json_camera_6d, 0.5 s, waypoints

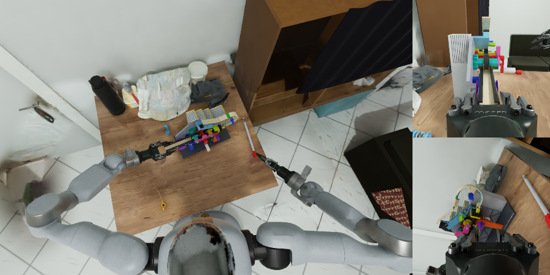R 261 88 1132, -70 -53 48, 39 29 87, 33. L -176 47 1188, 88 -28 38, 41 84 -34, 50. Camera 1264, -1 -36 -93
{"right": {"position": [0.261, 0.088, 1.132], "rotation": [0.602, -0.799, -0.009, 0.392, 0.286, 0.875], "gripper": 0.033}, "left": {"position": [-0.176, 0.047, 1.188], "rotation": [0.223, -0.459, -0.860, 0.413, 0.844, -0.343], "gripper": 0.050}}

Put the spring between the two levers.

{"right": {"position": [0.261, 0.088, 1.132], "rotation": [0.602, -0.799, -0.009, 0.392, 0.285, 0.875], "gripper": 0.033}, "left": {"position": [-0.220, 0.061, 1.171], "rotation": [0.217, -0.460, -0.861, 0.409, 0.844, -0.348], "gripper": 0.051}}
